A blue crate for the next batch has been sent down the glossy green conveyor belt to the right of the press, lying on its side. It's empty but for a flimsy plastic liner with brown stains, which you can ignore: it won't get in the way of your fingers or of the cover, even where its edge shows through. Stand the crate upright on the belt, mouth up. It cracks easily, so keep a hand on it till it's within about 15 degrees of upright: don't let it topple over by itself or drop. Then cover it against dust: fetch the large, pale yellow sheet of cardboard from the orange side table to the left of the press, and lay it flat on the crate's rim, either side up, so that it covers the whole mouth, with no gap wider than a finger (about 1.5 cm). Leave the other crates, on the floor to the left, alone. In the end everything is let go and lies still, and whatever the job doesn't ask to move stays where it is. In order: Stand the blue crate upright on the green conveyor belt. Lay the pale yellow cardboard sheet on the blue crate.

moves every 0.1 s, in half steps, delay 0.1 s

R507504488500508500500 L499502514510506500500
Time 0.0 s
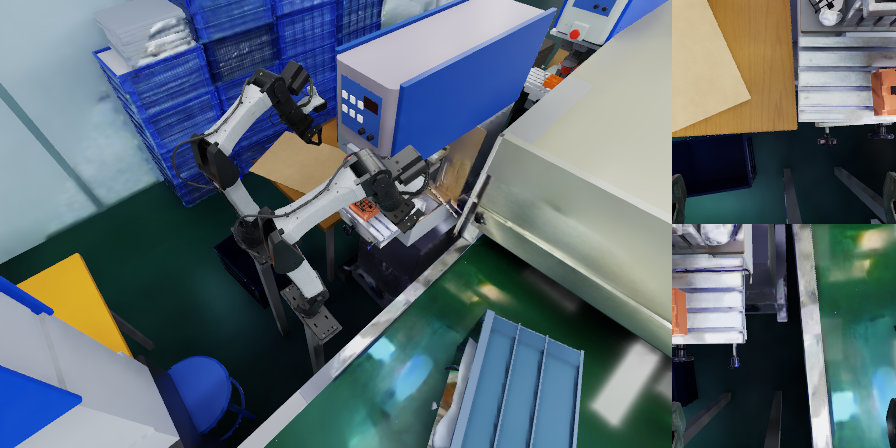C553 R541675390536589529562500422098 L480675471538588528562498422098

R512506474500518500500 L497506528520514500500
R524518443499534502500 L479526544530518503500
R532522421499548502500 L460540552538522506500
R538524404498558499500 L443548557542522507500
R541522398500562497500 L443550562547524508500
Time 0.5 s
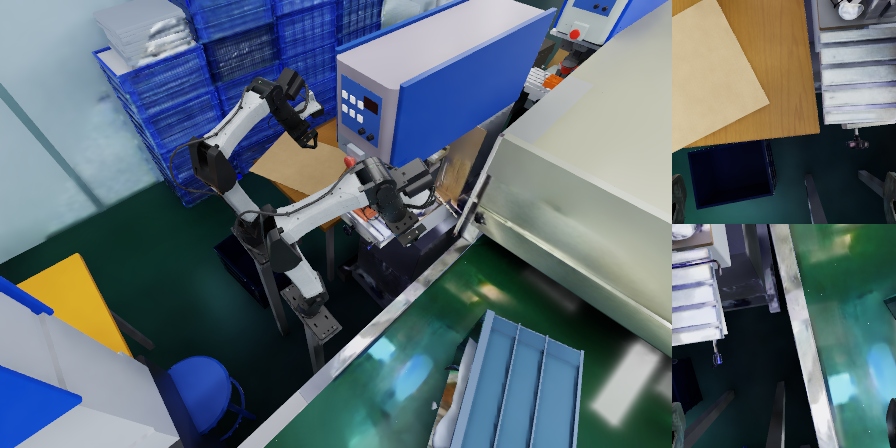C553 R544679381536591521548501412098 L476682476536587534557508419098

R543522394498564496500 L445550566548526509500
R543522394498564496500 L449550567550530508500
R543524397498562496495 L450550565547530508495
R544526400497562498495 L451550561545528507495
R541526413497554500500 L460542550538524506500
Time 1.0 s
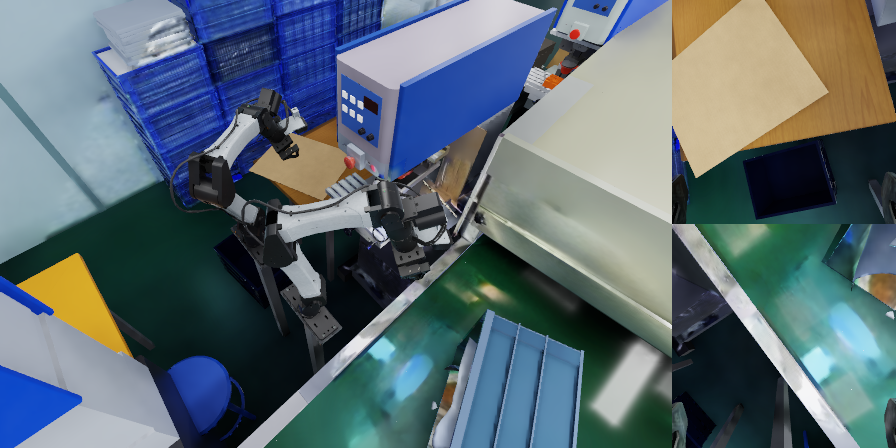C553 R550686359538592503508500400095 L460699487532581549549530418095

R537524425497546500500 L466536542532520504500
R527518448498532499500 L479520527524516501500
R519512462498522499500 L488512516516512499500
R513504480500512497500 L500498507512510497500
R511500489500508497500 L506492505508508496500
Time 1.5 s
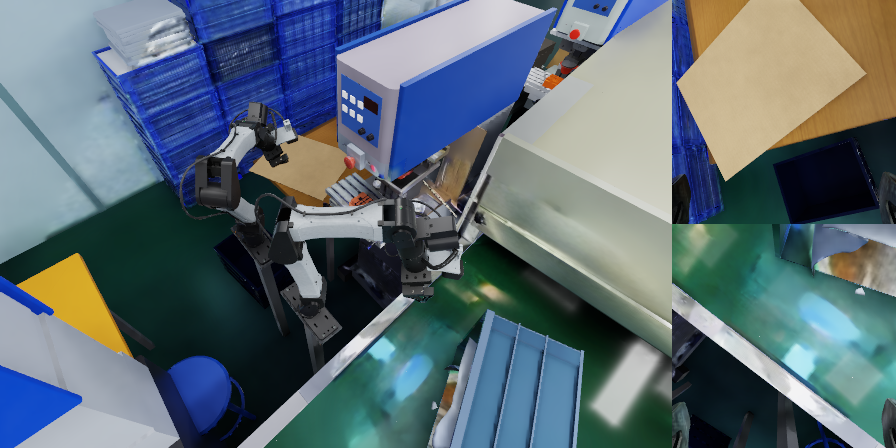C553 R554690348535593493485498401094 L451708492531577556542542419094

R510500493498506496500 L508492499506506495500
R509498494498504496500 L507492498504504495500
R509498494 L508494496502504494500
R509500494 L508494496502504494500
R508500496 L505496496502504494500
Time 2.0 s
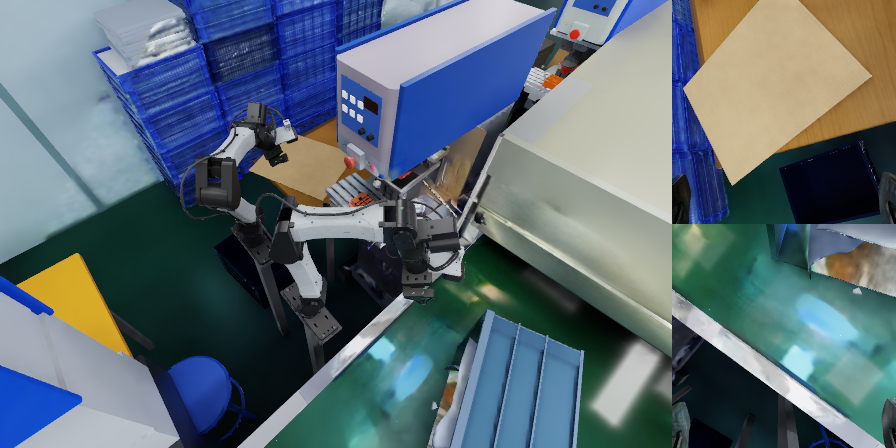C553 R555690347536593492483498401094 L452708493532576557541543420094

R505500496 L504498498
hold
hold
hold
hold
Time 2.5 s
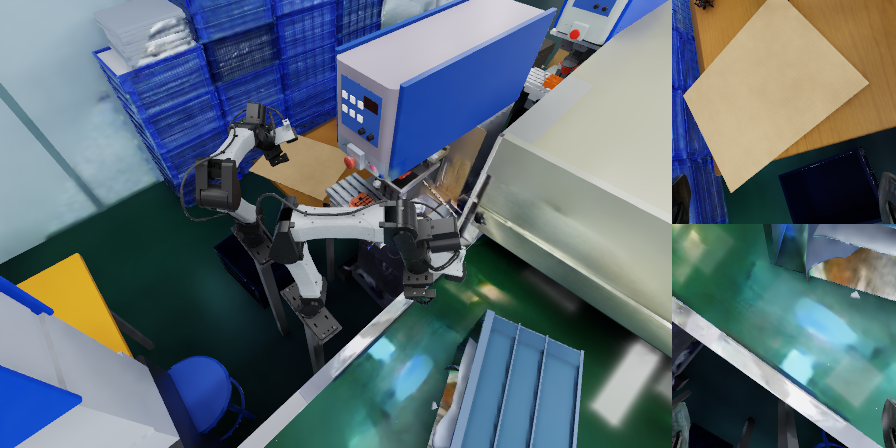C553 R556690347537593491482498402094 L452707493535574557541543419094

hold
R516498499509506489500 L497498518515508504500
R532496497515510477500 L493494535528516506500
R539500482526522462500 L470516553540520510500
R542498472535530451500 L453532565546522512500
R539494462539538442495 L441550568546522515500
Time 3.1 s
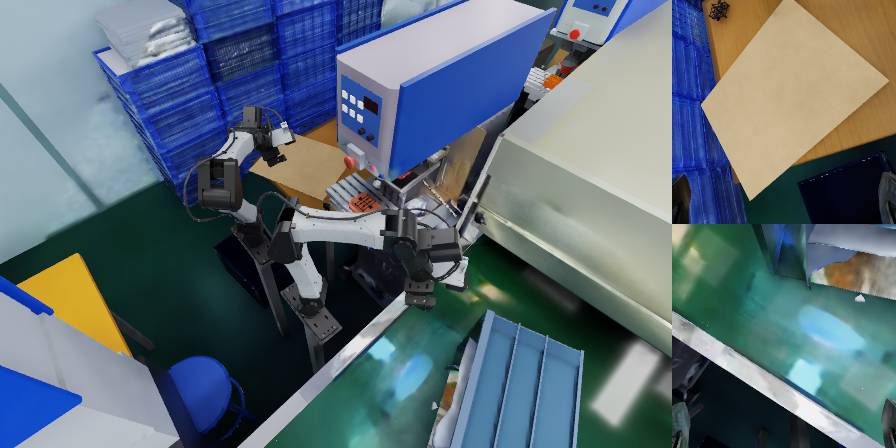C553 R558694343541591493473505404094 L449710497536569563535553423094

R543488460540540438495 L442554569545522517500
R546488460540540435500 L447544570548524516495
R548486456541540433500 L448538568549524518494
R549482452539540432500 L448536568549524518500
R550476450539542429500 L449534564549524518500
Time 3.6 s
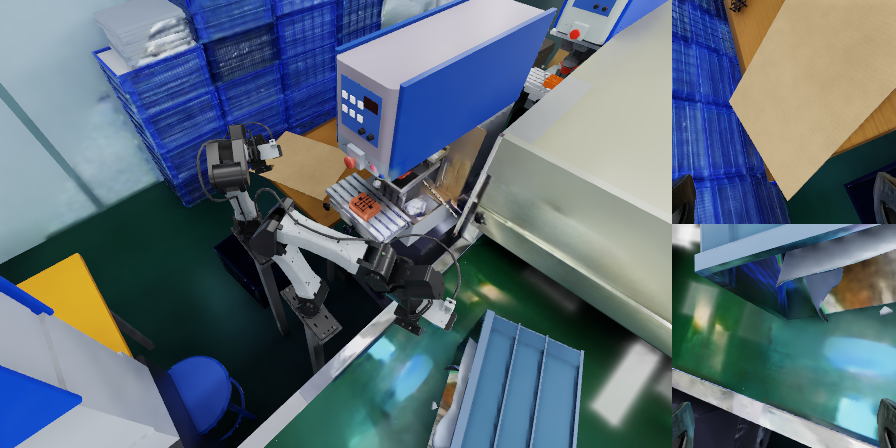C553 R560702332564577495449537422089 L435727506536559572525568431088

R552470449536542427500 L449536564549524518500
R548466446534542426500 L448540561548524519500
R545462444531542426495 L447546560547524518500
R542458442531542426495 L445550559547524518500
R539456442529540426500 L440546565547524518495
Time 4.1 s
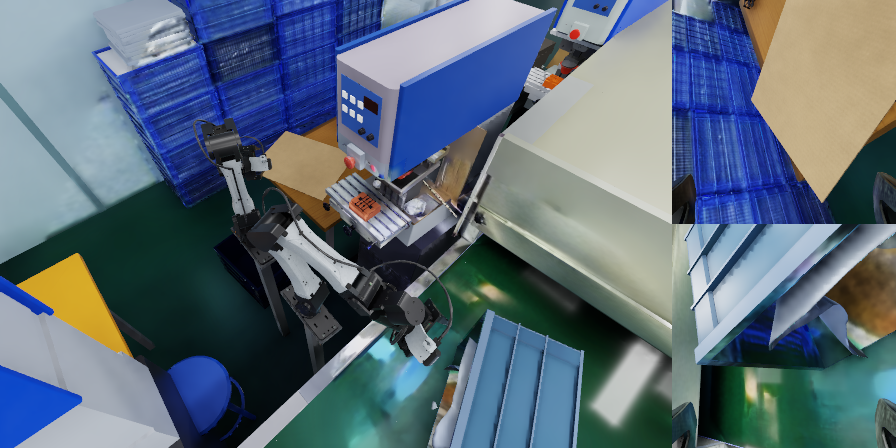C553 R564710321582556487445570454086 L423743515540548578513582444088

R538460441529540429500 L438546568549524518495
R535462441528540431500 L436552567549526518500
R531460440526542429500 L437564563548526516500
R526464439525542434500 L437574560542524514500
R522470439525542438500 L436578557540522513500
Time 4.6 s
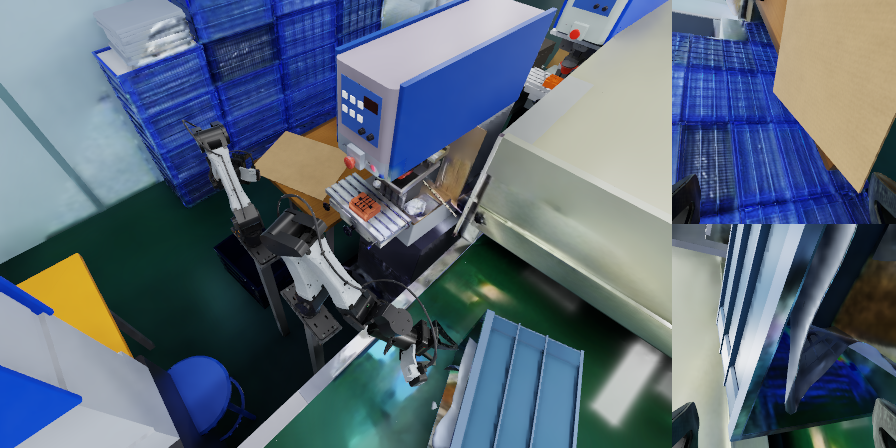C553 R568716311589535472460591487085 L409758527546531583500593464084

R520476447520536447495 L444570547531518511500
R517482458517532455495 L454562538526516509500
R513480473508522466500 L473546522516512505500
R512480484504514475500 L485536513509508502500
R512472494499506482500 L497528500
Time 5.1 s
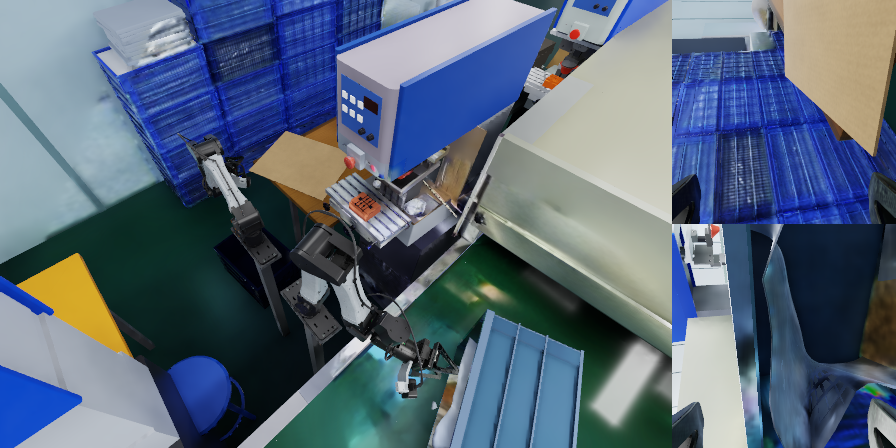C553 R569723302587525457477597510080 L397770537551519584490598484084

R512472501495502486500 L502524497
R510474503494498491500 L502522497
R511478506493498492500 L501522496
R510482507495498494500 L501524496495500496500
R510482507495498494500 L501524496495500496500
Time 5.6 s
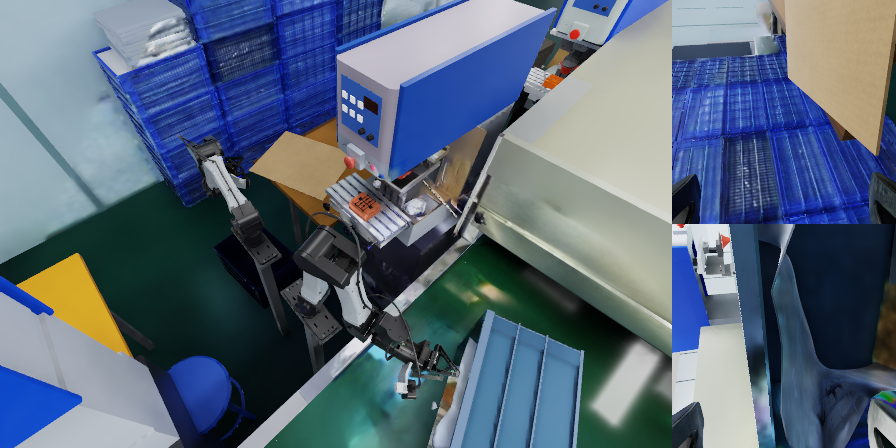C553 R570721301586521454482598511080 L397770537553518583489598486084

R506486505496498495500 L501520496495500496500
R504490501 L501512498
R503494500 L500506500
R503496500
hold
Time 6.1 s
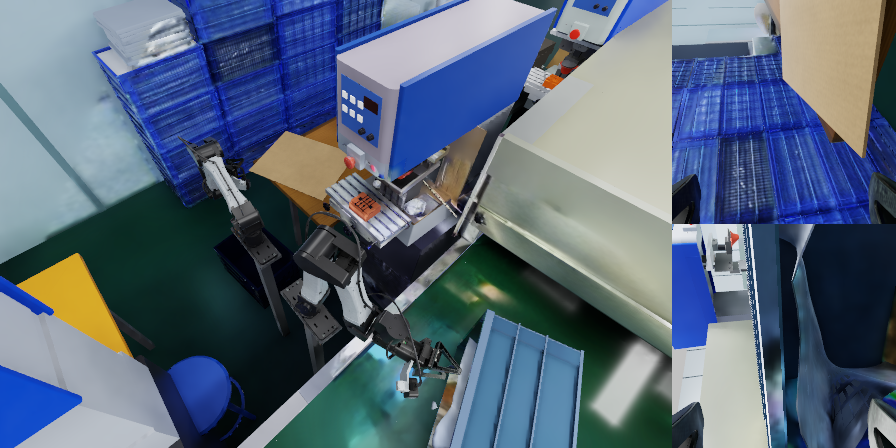C553 R571720302587518455484598509080 L397772537553518583490598485084

L501504498
hold
hold
hold
hold
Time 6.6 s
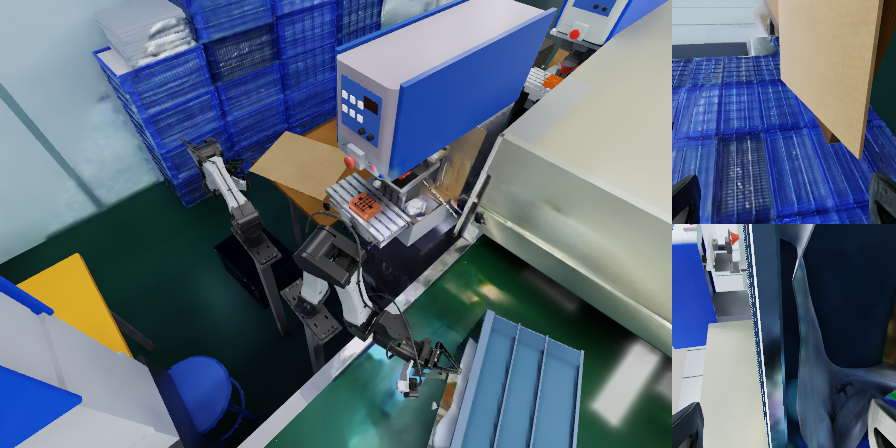C553 R571719302587518455484598509080 L397773537553518583491598484084

R512484494494500491500 L499502504508498496500
R524470488489500481500 L497502510516498495500
R541484479487500480500 L501536516520496490500
R553496470489500481500 L504560518521496486500
R560502468491500483494 L516568535518496486500
R560498468492500484494 L529562547515496487500
